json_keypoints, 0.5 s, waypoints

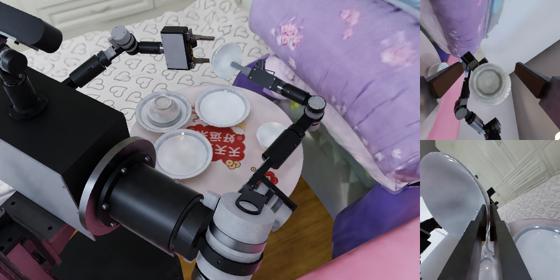R 627 -115 237, 8 100 2, 71 -4 -71, 3. L 636 -19 255, 30 -94 14, 9 18 98, 74. Camera -252 -548 1059, 54 32 -78, 52 -85 0
{"right": {"points": [617.2, -234.1, 235.0, 618.4, -114.0, 245.6, 635.0, -115.0, 229.0]}, "left": {"points": [599.6, 94.0, 237.8, 640.2, -10.7, 301.1, 631.4, -27.6, 209.1]}}

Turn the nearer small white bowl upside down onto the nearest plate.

{"right": {"points": [627.0, -231.1, 223.8, 635.5, -112.3, 241.2, 649.3, -112.9, 226.7]}, "left": {"points": [599.5, 93.8, 238.1, 640.3, -10.8, 301.4, 631.4, -27.7, 209.4]}}
